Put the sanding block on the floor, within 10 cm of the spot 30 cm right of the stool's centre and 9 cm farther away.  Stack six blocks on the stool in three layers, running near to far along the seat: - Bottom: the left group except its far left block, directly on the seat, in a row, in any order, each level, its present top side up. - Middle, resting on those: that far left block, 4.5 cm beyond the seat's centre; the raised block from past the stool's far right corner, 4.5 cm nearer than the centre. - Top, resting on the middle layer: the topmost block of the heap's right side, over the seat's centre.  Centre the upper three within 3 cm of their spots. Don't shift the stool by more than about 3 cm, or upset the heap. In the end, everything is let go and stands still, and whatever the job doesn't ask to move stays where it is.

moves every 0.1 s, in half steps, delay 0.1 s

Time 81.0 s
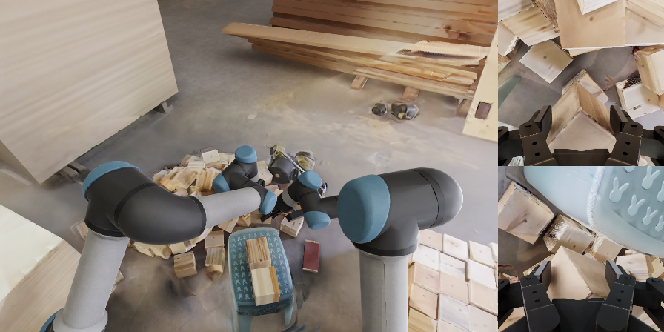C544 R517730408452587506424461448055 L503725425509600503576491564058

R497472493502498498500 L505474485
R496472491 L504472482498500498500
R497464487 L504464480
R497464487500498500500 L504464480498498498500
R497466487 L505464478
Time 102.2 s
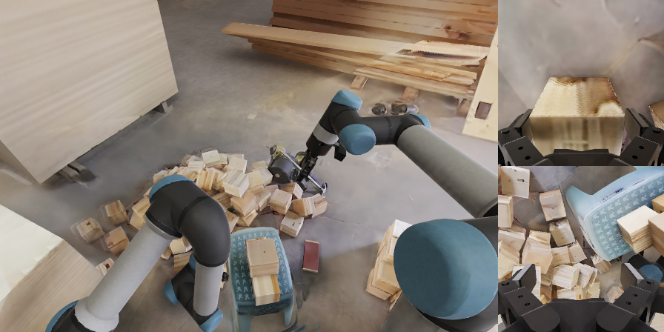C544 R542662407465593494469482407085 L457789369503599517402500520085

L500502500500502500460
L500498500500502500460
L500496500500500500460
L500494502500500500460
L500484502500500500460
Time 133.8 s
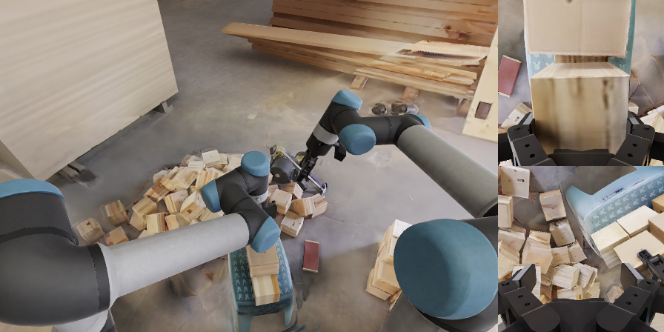C544 R542662407465593494469482407085 L503690374500600500401500485072

L500524490
L499520494
L497514495
L498508500500500500514
L496506499500500500513
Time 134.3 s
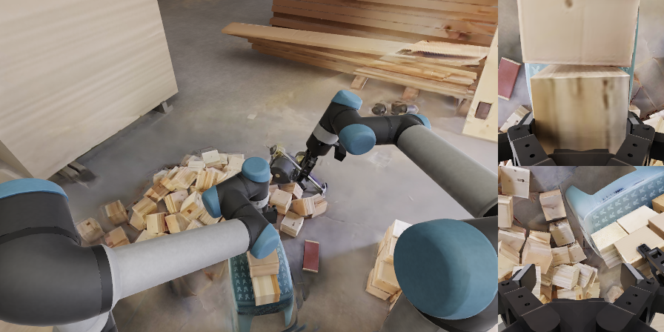C544 R542662407465593494469482407085 L504693373500600500401500485072

L496504499498500500513
L497504497498500500510
L496502499
L496502499
hold
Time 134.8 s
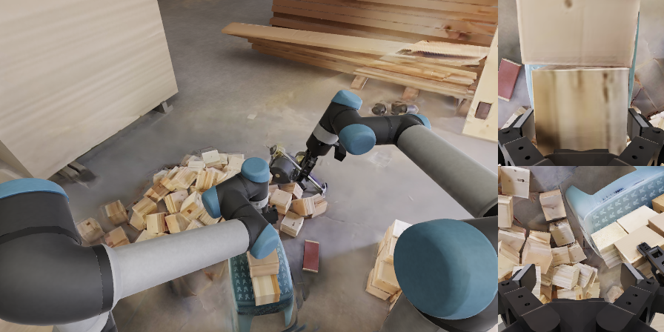C544 R542662407465593494469482407085 L504694373500600500401500485085

hold
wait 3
L500488500
L500476500
L500472500
L502470500
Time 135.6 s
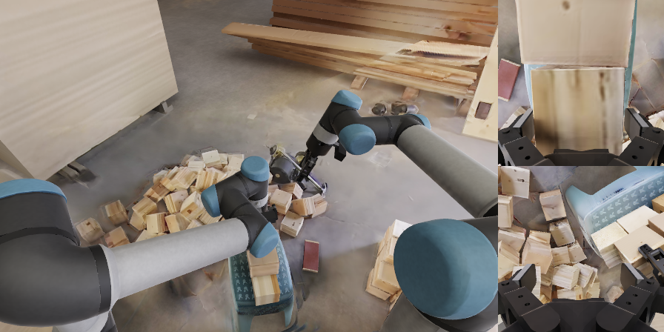C544 R542662407465593494469482407085 L503692373500600499401500485085

L502468502
L503468503
L502468502
L504466501
L504468501
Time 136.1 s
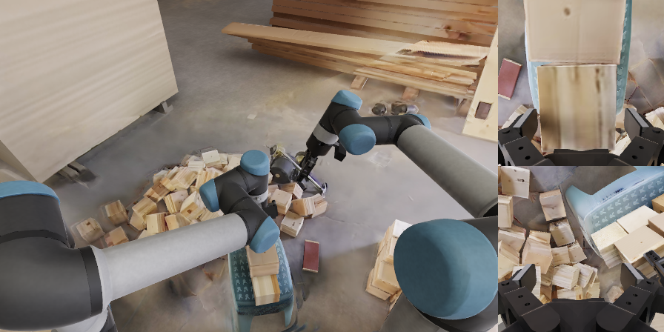C544 R542662407465593494469482407085 L503687373500600499401499485085

L504478501
L504490501
L504492501
L504494501
L504494501
L504494501
L502496500
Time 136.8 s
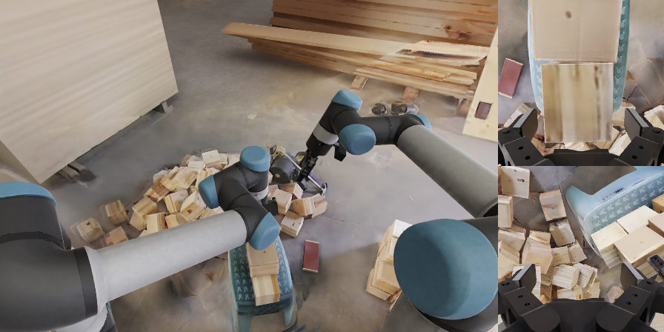C544 R542662407465593494469482407085 L503684373500600499401500485085

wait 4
R496502507502498500500
R489506532502494500500
R473518570504486499500
R457532605507478497500
R439554630509472496500
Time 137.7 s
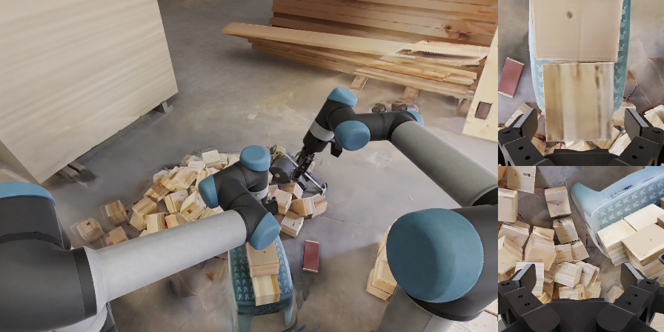C544 R540664414465594494474484405085 L503683373500600500401500485085

R424574645510468494500
R408598652510464494500
R396620647511462494500
R391638636511460494500
R386652619511462494500
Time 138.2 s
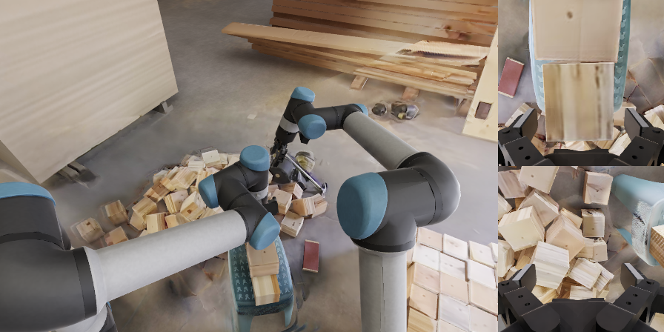C544 R521683447471595493499492400085 L503683373500600500401500485085

R389654597510464494500
R398650574507468495500
R413632551507472495500
R434608533505478497500
R458570515505486497500
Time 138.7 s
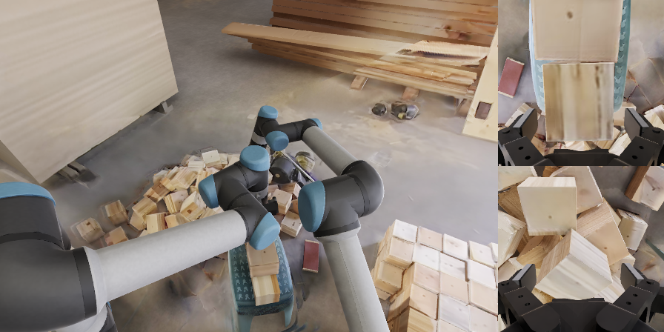C544 R501712465475597493522499403085 L503683373500600500401500485085

R480534506
R494512499
R498506498
R498506498
R498504498
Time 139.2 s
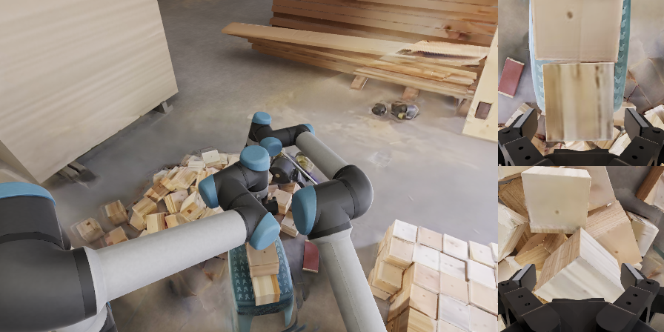C544 R496720467477597494528500404085 L503683373500600500401500485085

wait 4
L502500502
L502502509500504500500
L502504519500510498500
L501510531500516498500
L501512541498518498500
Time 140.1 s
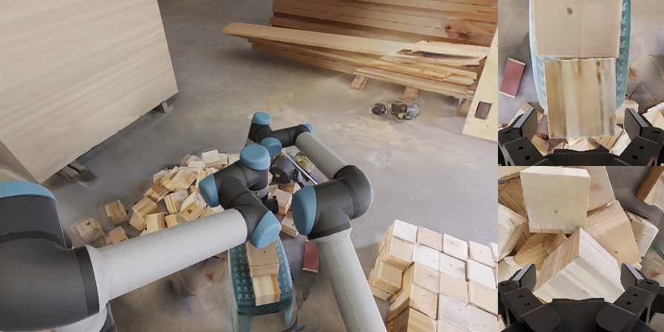C544 R496720467477597494528500404085 L504683375501600500401501488085

L501516551498522498500
L501520562499526496500
L499524569501532496500
L496526577501534494500
L492530582501538494500
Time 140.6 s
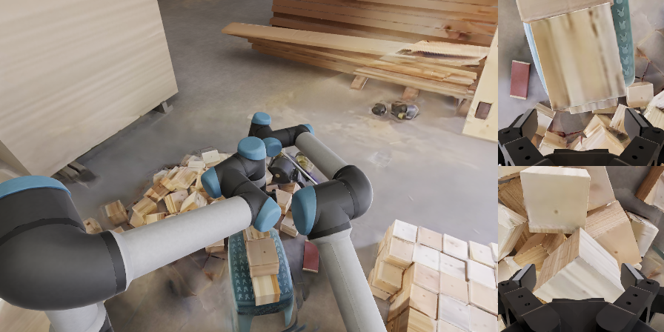C544 R496720467477597494528500404085 L504686387504600500400504508085

L487534589501538494500
L484538595501542494500
L478540600504542493500
L474542601504544493500
L469546604506544493500
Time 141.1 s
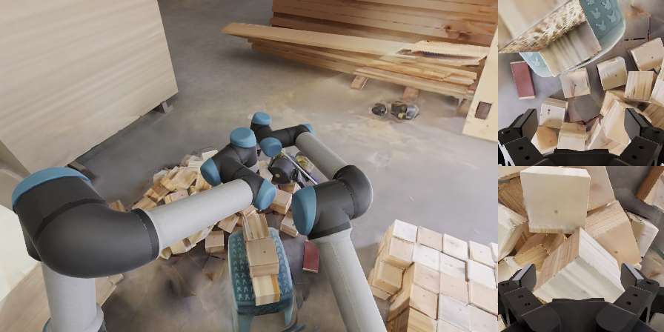C544 R496720467477597494528500404085 L502692407510600500408509539085

L463548605508546493500
L457552603508546493500
L454552600510544494500
L450554598510542494500
L447554595510542494500
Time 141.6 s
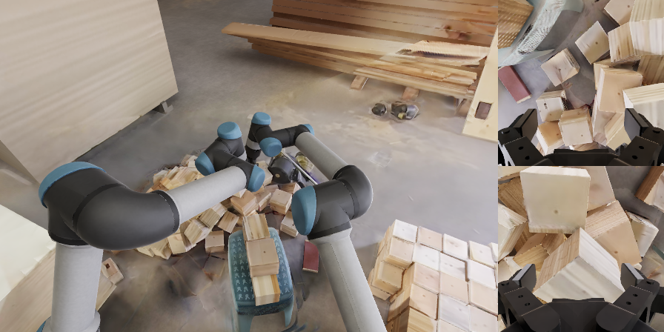C544 R496720467477597494528500404085 L494702429516599502428510569085

L444554590509540496500
L441554583509538496500
L441554575511536496500
L442550569509534498500
L446548562509530498500
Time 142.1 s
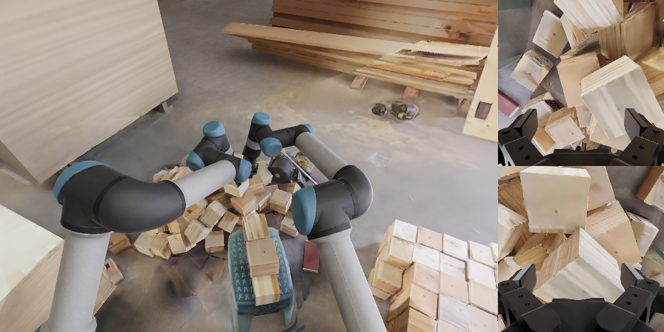C544 R496720467477597494528500404085 L482712448521598504453506588085

L451542555508526500500
L456540544509522498500
L464534535506518499500
L470528526502512498500
L480520516502508500500
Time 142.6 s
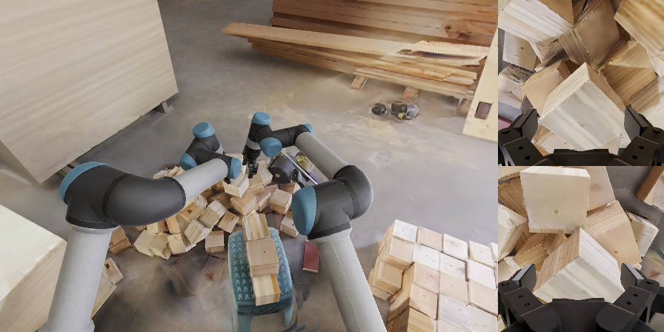C544 R496720467477597494528500404085 L473718457523597507469501595085

L486514507
L491512502
L494512501
L494512501
L496508499
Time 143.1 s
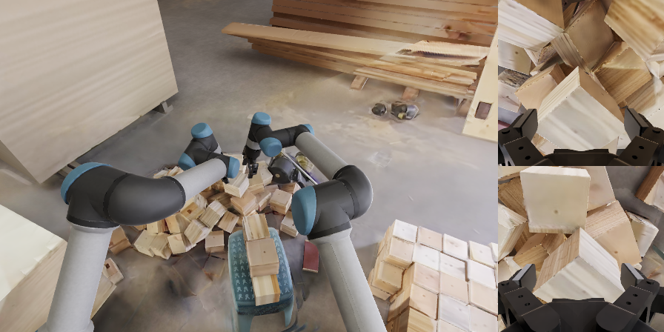C544 R496720467477597494528500404085 L471720460524597507473499596085

L498504500
hold
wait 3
R496508499499502496478 L500512498499500496479
R493516496498502489478 L501524496498500489479
R489520494499502485481 L501532496499500485479
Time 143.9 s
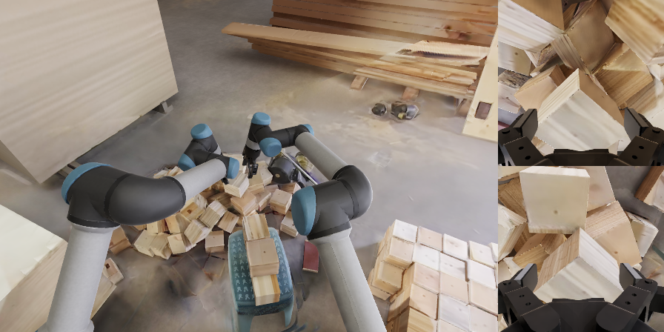C544 R496721467477597494528500404082 L471721459524597507473500596084

R493520496500500490500 L501532496500500490493
R496522499 L498530498
R500526502 L498530498
R500526500 L498530498
R500526500 L500530498
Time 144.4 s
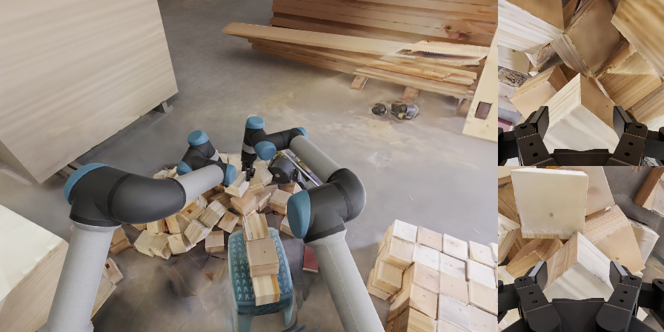C544 R494727466484598493527498404063 L471728459530595507473502596063

R500526500 L500530498
R502522500 L500524498
R502516500 L500520498
R500508500500500500490 L500510498500500500490
R500504500500500500490 L500506498500500500490
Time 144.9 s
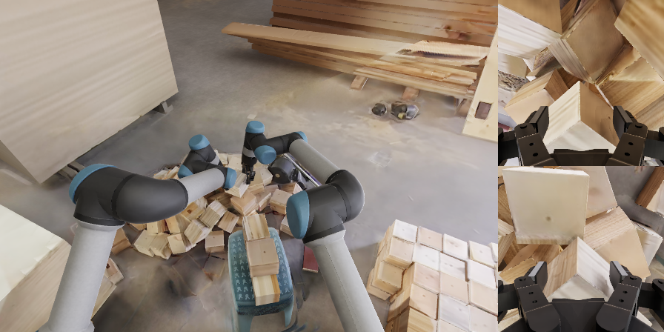C544 R494732466484598493527498404062 L471733459530595507473502596063

R502500502500500500491 L500502498500500500490
hold
R502496502
hold
hold
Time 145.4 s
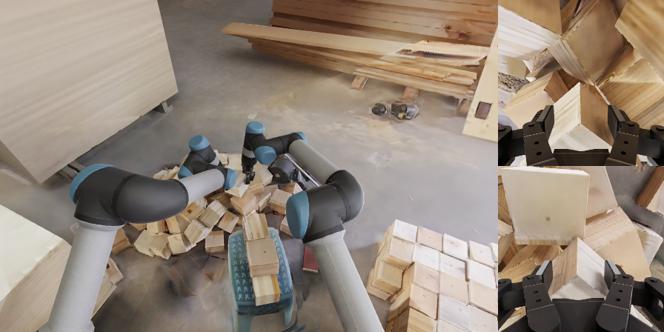C544 R494732466484598493528498404053 L471733459530595507473502596054

R502496502
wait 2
R502496502500500500494 L500498500500500500494
R502494502500500500494 L500496500500500500494
R502492500500500500490 L502494500500500500488
R500494500500500502495 L502490500500500500494
R500490500500500502490 L502486500500500500489
R497486497500500502494 L502478500500500500493
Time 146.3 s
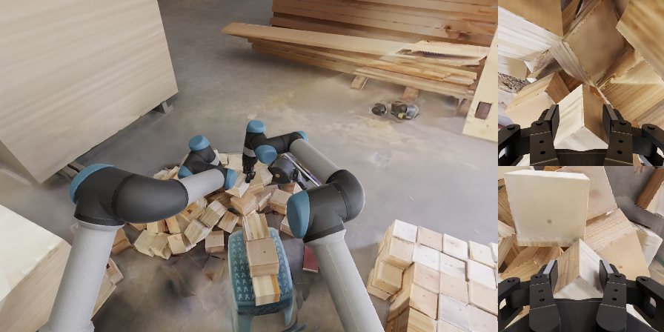C544 R495731466484598493527498404041 L471733459529595506472502596042

R497480497500500500495 L504472501500500500495
R493474496 L505464503
R490468498 L507456506
R490462498 L509450506
R490470498 L509456506
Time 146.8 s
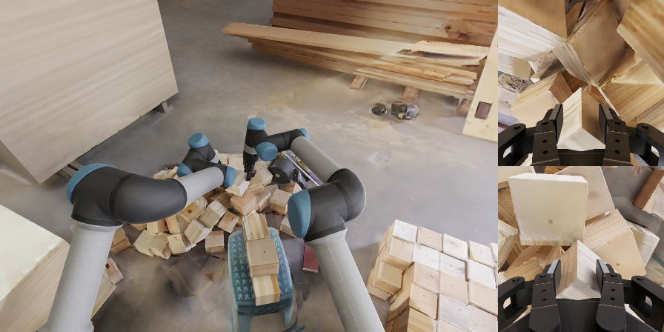C544 R496727467484598493527497404036 L470730458529596505472503596036

R492470490 L510458500
R494470482 L512458492
R495464476 L513452486
R495466476 L514454485
R493468476 L512454484
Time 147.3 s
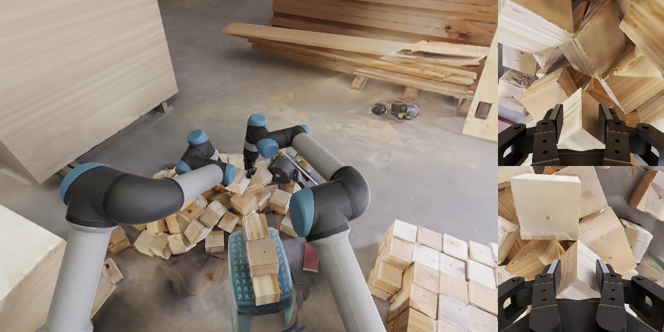C544 R496722464484598493527497404036 L471725456529596505472503596036

R493468474 L512456484
R493470476 L511458486
R491480484 L510468492
R490490490 L509476498
R487496493 L508482502
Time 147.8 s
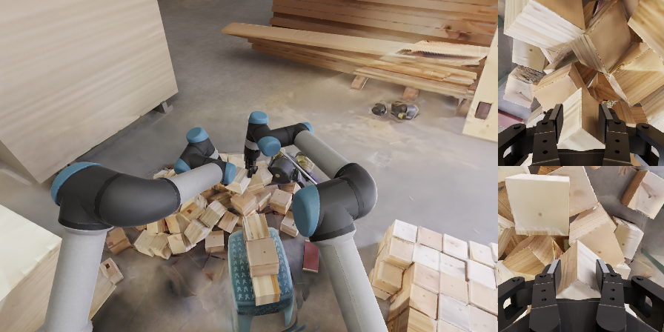C544 R497717461484598493527498404036 L471720452529596505472503596036

R489496494 L507484504
R489496494 L507484504
R489498494 L507484504
R489496494 L507484504
R489496494 L507484504
R489496494 L507484504
R489496494 L507484504
R489496494 L507484504
R489496494 L507484504
R489496494 L507484504
R491490484 L510478494
R493484474 L512470484
R493478466 L513466476
R493476468 L511464476
R493478466 L511466476
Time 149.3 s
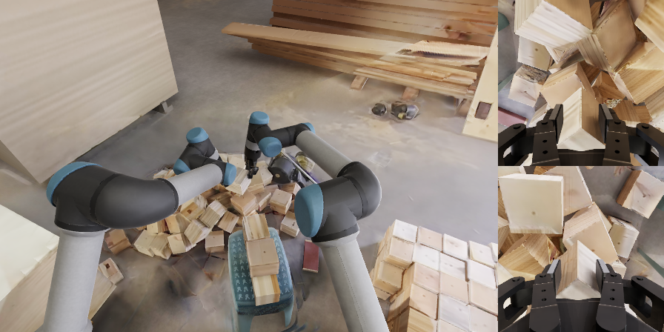C544 R498715458484598493527497404036 L472717449529596505472503596036

R495476466 L513464476
R495478468 L513468478
R494476472 L513464478
R492476472502498502500 L512464480
R492474472 L513462478505498497500
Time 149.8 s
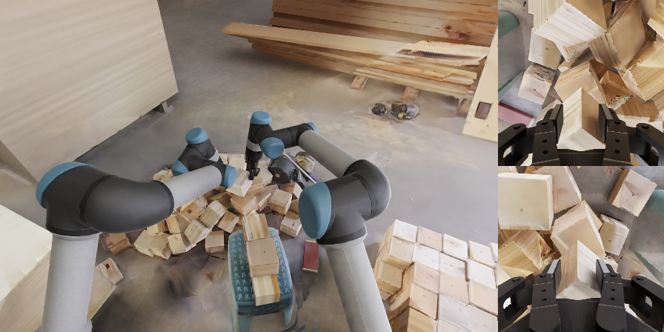C544 R499711452484598493527497404036 L473714444529596505472503596036

R492472472502496502500 L513462478
R492472472 L513462478
R494472470 L513462478
R492474470502496500500 L513464478502498498500
R492474472 L513462478
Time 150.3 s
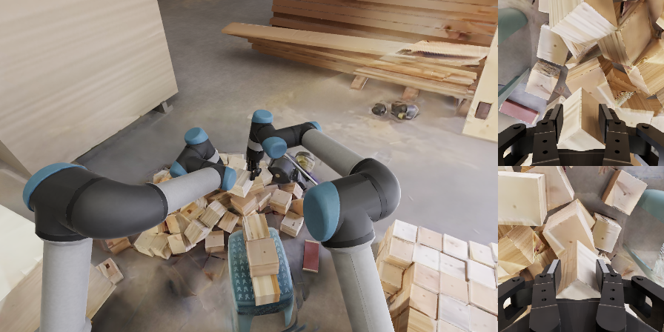C544 R500706447484598493528498404036 L475708438529595507471502596036

R491474474502494500500 L513462478504496499500
R491472474500494502500 L513462478
R491472474500492502500 L513462478504496499500
R491472474502492502500 L513462478502496498500
R491474474502494500500 L513460478504494499500
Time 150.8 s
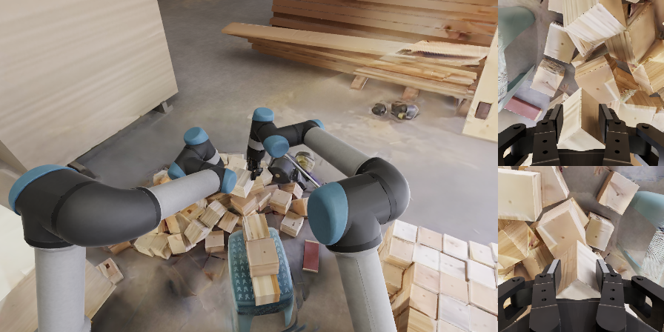C544 R501700443484599494531499405036 L476703433529595508468501595036

R491472474502494500500 L513462478504496499500
R492480480 L511470486
R492480480500494502500 L513470486502498498500
R491480477500494502500 L514468485503496497500
R491474474502492502500 L513462478505494497500
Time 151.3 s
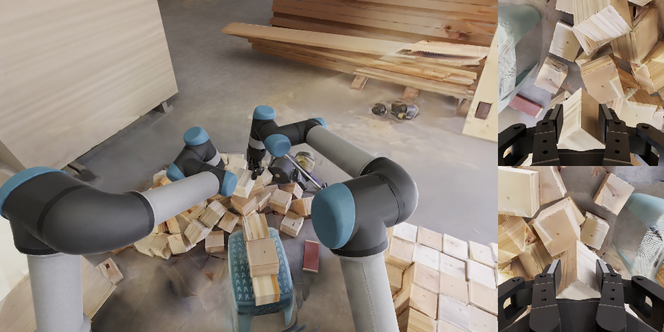C544 R502696440485599494534500406036 L477700429528595510465501594036

R491474474502492502500 L513460478505494497500
R491474474502492500500 L513460478504496499500
R491472474500492500500 L515460479504496499500
R492474472502492500500 L513462478504496499500
R491480477500494502500 L512470484
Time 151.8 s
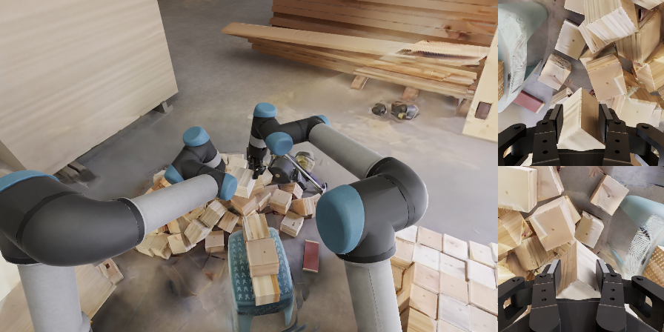C544 R503691435485599495539501408036 L478694423527595513460499592036

R491482477502494502500 L512470484503496497500
R491480477500494502500 L512468482505496497500
R491476474502492502500 L515462479505494497500
R491474474502492500500 L515462479504494499500
R492474472502490500500 L515464479504494499500
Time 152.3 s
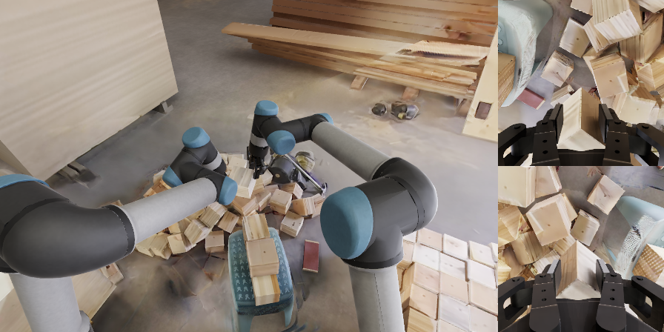C544 R503686432485599495542502409036 L479690419527595515456499590036

R492474472502490500500 L513464476504494499500
R490476471500490502500 L513464476505494497500
R491482477500494502500 L512470484505496497500
R491484477500494502500 L512470484505496497500
R491482474502494502500 L512470480504496499500
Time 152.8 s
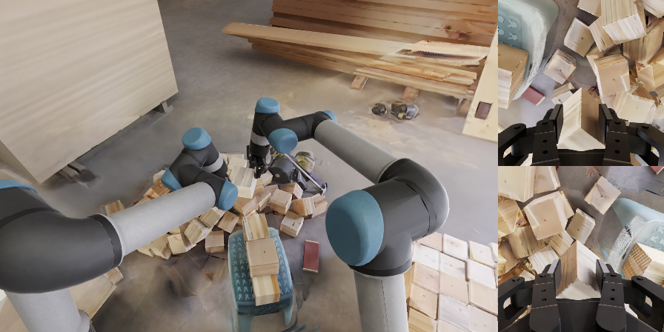C544 R504682428485599495547503412036 L480685414526595517452497588036

R490478469502490500500 L514466474504494499500
R490478469502490500500 L514466474504494499500
R490478471502490500500 L513466476505494497500
R492478470502492502500 L516466475505494497500
R492478470502492502500 L514466474505494497500
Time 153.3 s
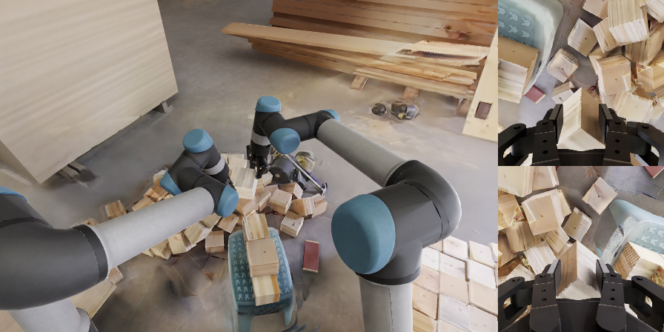C544 R505678424486599497552504414036 L482681409525595520448496585036

R491484476500492502500 L512472482505494497500
R489486475500492502500 L512474482505494497500
R490486471500492502500 L513474478504494499500
R491484465502492502500 L514470472504494499500
R491482465502490500500 L514470472505494497500
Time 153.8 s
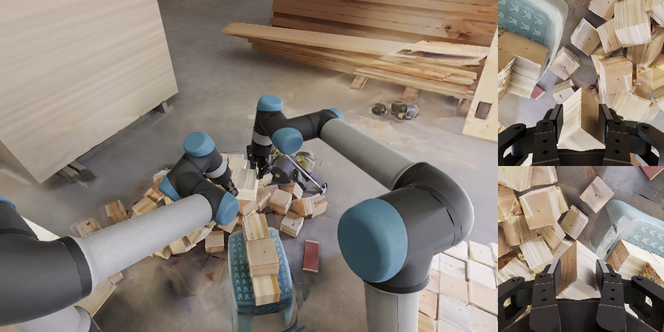C544 R505674420486599497556505417036 L483678403524594523443495582036

R491482467502490500500 L514472472505494497500
R491482467500490500500 L514470472505494497500
R491484467500492502500 L514470472504494499500
R492488472500492502500 L512474480503496497500
R492490472502492502500 L513478478503496497500
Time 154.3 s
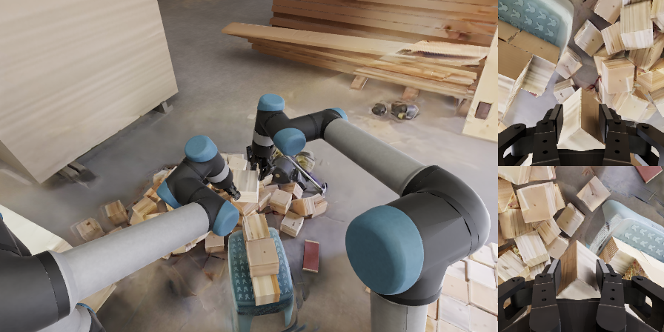C544 R506671415486599497560506420036 L485675398523594525439494579036

R490490469502492502500 L513478476503496497500
R492488463502492502500 L515476470505494497500
R492488463500492502500 L515476470505494497500
R492488463500490500500 L517476471505494497500
R492488463500490500500 L515476470504494499500
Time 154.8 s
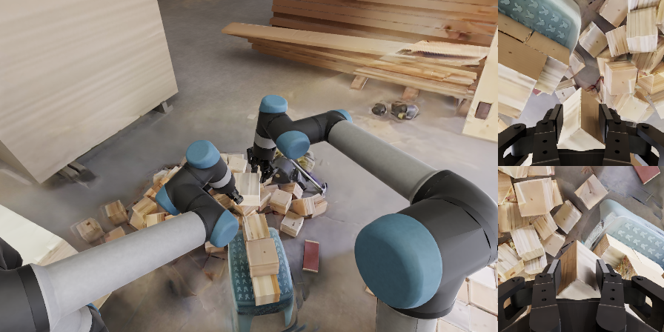C544 R507668410486599498564507423036 L487673391522594527435493576036

R492488463502490500500 L515476470504494499500
R490492469502494502500 L513480478505496497500
R490494469500494502500 L513482478505496497500
R491494467500494502500 L513482476505494497500
R492494461500490502500 L515480468505494497500
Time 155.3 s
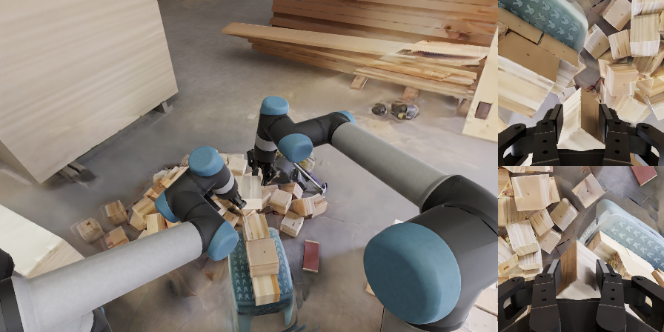C544 R508666405487599499567508426036 L488671385520593530432491573036

R492494461502492502500 L515482468503494497500
R492494459500490502500 L515482468503496497500
R492494461500492502500 L515482470503494497500
R492494461500490502500 L515482470505494497500
R490496469502494502500 L513484478505496497500
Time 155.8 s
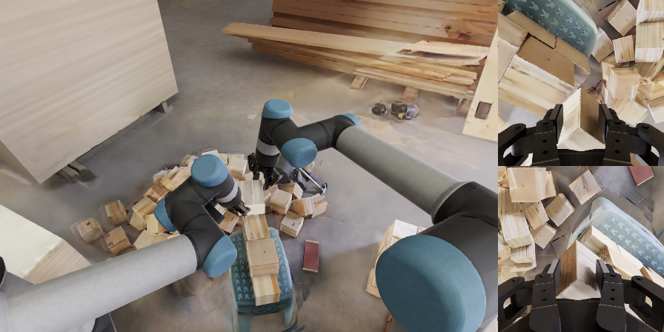C544 R509665398487599499571509430036 L490670378519593531428491569036

R491498467500494502500 L513486478505496497500
R491500465500494502500 L513488476
R492500459500492502500 L515488468503496497500
R492500459502492502500 L515486468503496497500
R492500459500492502500 L515486468505494497500
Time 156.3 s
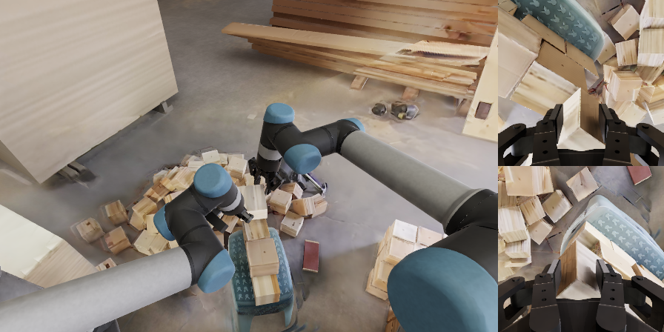C544 R510665393487599500574510433036 L492670372517593533426490566036

R492500459500492500500 L515486470505494497500
R492500459500492500500 L515488470505496497500
R491500467 L511488480
R493502468 L511488478503498497500
R493502466500496502500 L511488476
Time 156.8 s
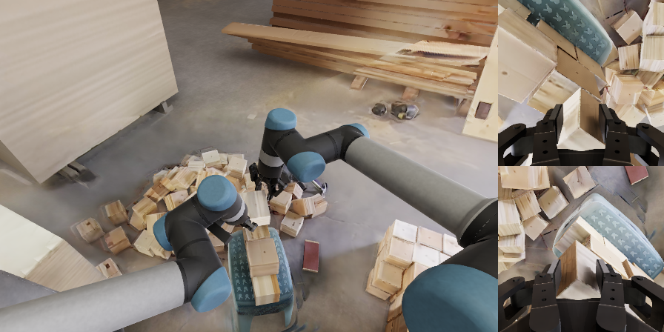C544 R510664387487599500576510436036 L494670366516592535424489564036

R495504458500494502500 L515490468503496497500
R493504458500494502500 L515492470503496497500
R492504459500494502500 L515492470503496497500
R492504459500494502500 L515492470503496497500
R495504458500492502500 L515492470
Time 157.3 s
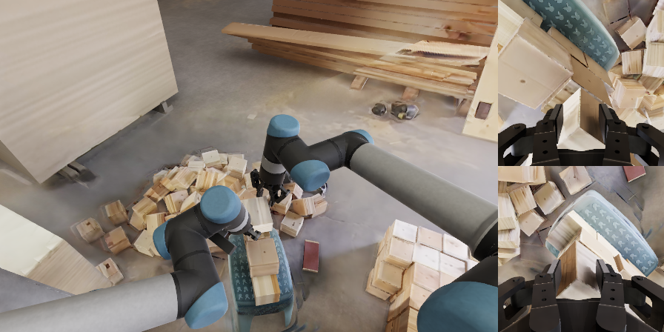C544 R512665381487599501578510438036 L495671359515592536422489561036

R493504468500494502500 L512490480
R493504468 L510490482
R493506466 L511492480
R495508456 L513494470
R495508456 L513494470503498497500
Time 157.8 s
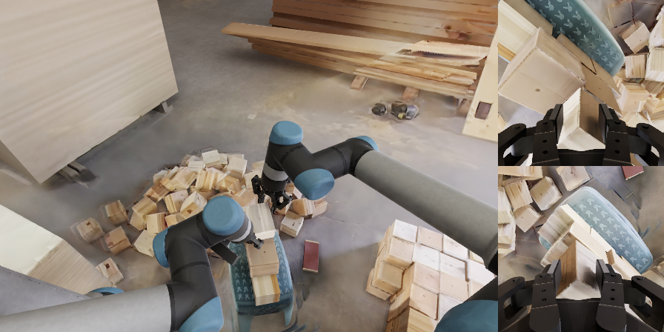C544 R512666376487599501579511440036 L497672354515592536421489560036

R495508456 L513494470
R497508458 L512494472
R496508460 L512494474
R494512470 L509498486
R492518482 L507502495
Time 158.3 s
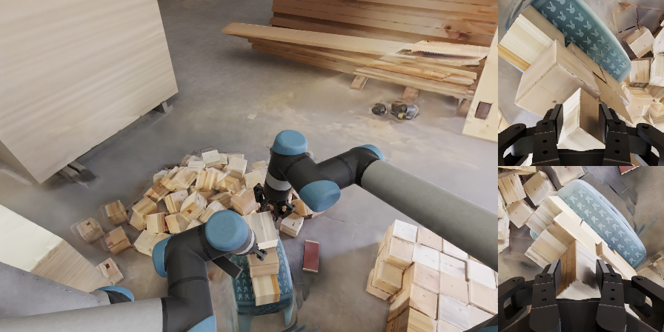C544 R514668369487599501579511440036 L498673346514592537420489560036

R490518488 L505502503
R490516490 L505500503
R490510490498498502540 L507496504502500498540
R490506490498498502540 L507494504502500498540
R490504488498498502540 L505492503502500498540
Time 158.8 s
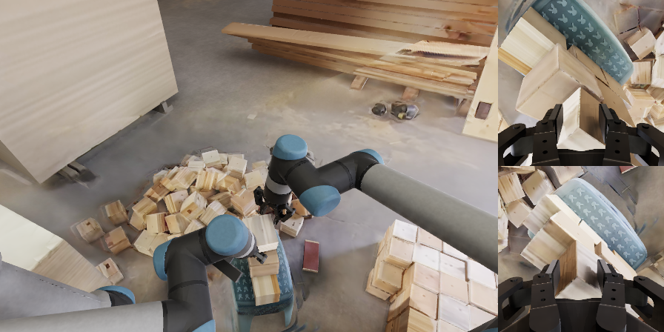C544 R514670368487599501579511440038 L498675346515592537420489560036

R494504490498500502533 L504492501502500498537
R495504493498500502521 L504494501500500498526
R497502497498500500508 L502494500500502498515
L502496500
hold
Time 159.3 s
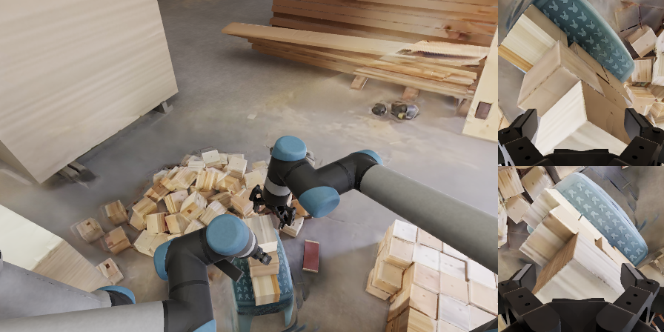C544 R513670366486599500579511440085 L499675346515592537421489560085

hold
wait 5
R502488500 L500488500
R502476500 L500476500
R502466500 L500466502
R500472502 L500472502
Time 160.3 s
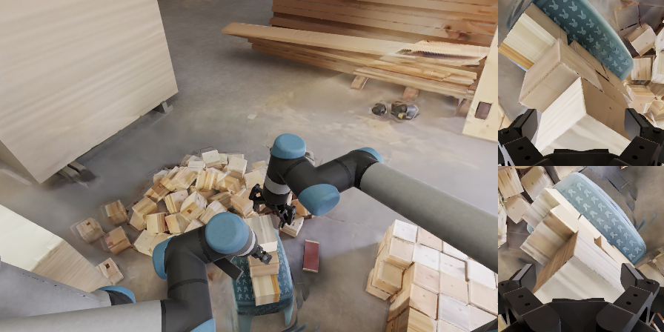C544 R513668366487599499579510440085 L499672346516591537421489560085

R500472500 L500472500
R500470500 L498470500
R502464500 L498464500
R500470500 L500472500
R505476505 L497480495
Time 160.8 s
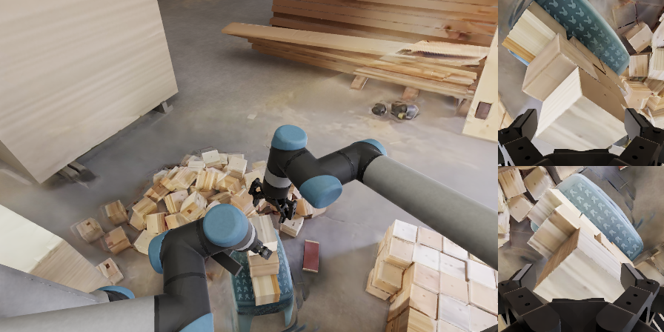C544 R513662367487599499579510440085 L499666346516591537421489560085

R508480510 L492488490
R512480513 L488488487
R510482512 L490490488
R508484510 L490492488
R508486510 L492492488
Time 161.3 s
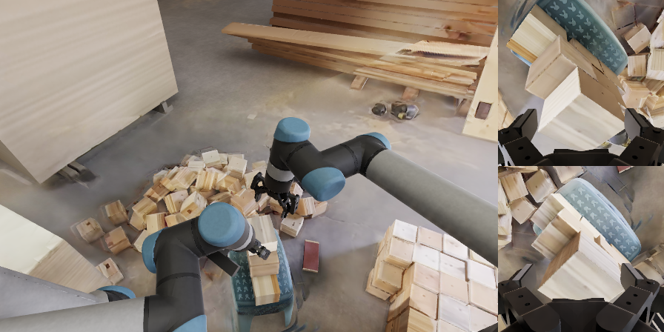C544 R514659369487599499579510440085 L498663344516591537421489560085

R506488510 L492494490
R506488510 L491496492
R507490508 L493496492
R507492508 L493496492
R505492505 L493496494
